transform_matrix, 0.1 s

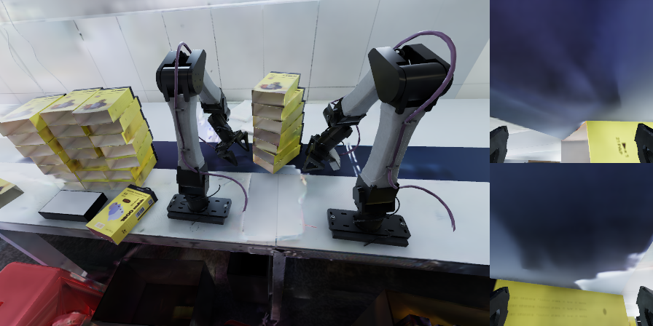R 261 -95 30, 7 53 -84, -99 12 0, 90. L 266 162 30, -12 -50 -86, 94 -32 6, 90. Camera -393 -17 572, 74 19 -65, 18 -98 -8
right matrix: -0.103 -0.992 0.065 0.261 -0.838 0.122 0.531 -0.095 -0.535 0.000 -0.845 0.030; gripper: 0.090
left matrix: 0.306 0.944 -0.120 0.266 0.805 -0.324 -0.497 0.162 -0.509 0.056 -0.859 0.030; gripper: 0.090

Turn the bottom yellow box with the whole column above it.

right matrix: -0.091 -0.994 0.056 0.256 -0.839 0.107 0.534 -0.089 -0.537 0.001 -0.844 0.030
left matrix: 0.393 0.885 -0.250 0.262 0.735 -0.466 -0.493 0.164 -0.552 0.010 -0.834 0.031
